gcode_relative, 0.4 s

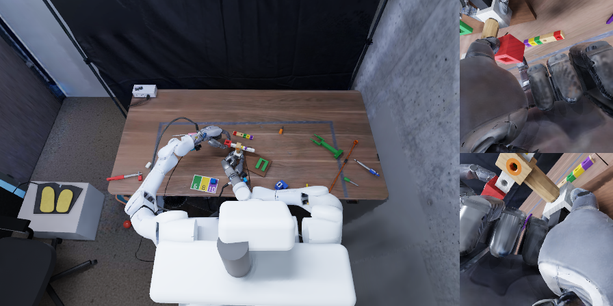R 534 24 38, 89 -45 0, -45 -89 -2, 38, tips -54 -141 240, -51 -190 240, -25 -147 137, -3 -149 133, 15 -155 126. L 560 80 113, -12 -48 -87, 97 -24 0, 25, tips -71 150 226, -72 185 227, -35 153 129, -16 156 127, 5 164 120. Camera -160 41 1321, 48 2 -88, -1 -100 -2

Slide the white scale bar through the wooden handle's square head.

T1 G91 G1 X0.0 Y0.0 Z0.0 A0.0 B0.0 C0.0 S0.0
T2 G91 G1 X-2.9 Y-9.1 Z0.3 A0.0 B0.0 C0.0 S0.0
